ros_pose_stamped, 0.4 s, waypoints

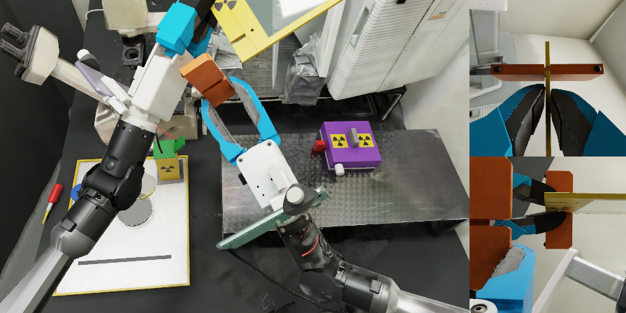R 333 -38 471, 80 41 44, 25 -89 38, 41. L 444 -34 571, 71 -51 48, -32 37 87, 5. Camera -3 10 856, 50 -12 -86, -14 -99 6
right_pose: {position: {x: 0.3334, y: -0.0379, z: 0.4710}, orientation: {x: -0.476, y: -0.234, z: -0.848, w: 0.017}}
right_gripper: {position: 0.0407}
left_pose: {position: {x: 0.4444, y: -0.0340, z: 0.5708}, orientation: {x: 0.440, y: 0.257, z: 0.349, w: 0.787}}
left_gripper: {position: 0.0050}

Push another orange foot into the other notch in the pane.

right_pose: {position: {x: 0.3395, y: -0.0361, z: 0.4896}, orientation: {x: -0.469, y: -0.230, z: -0.852, w: 0.009}}
right_gripper: {position: 0.0000}
left_pose: {position: {x: 0.4447, y: -0.0341, z: 0.5705}, orientation: {x: 0.440, y: 0.256, z: 0.348, w: 0.787}}
left_gripper: {position: 0.0000}
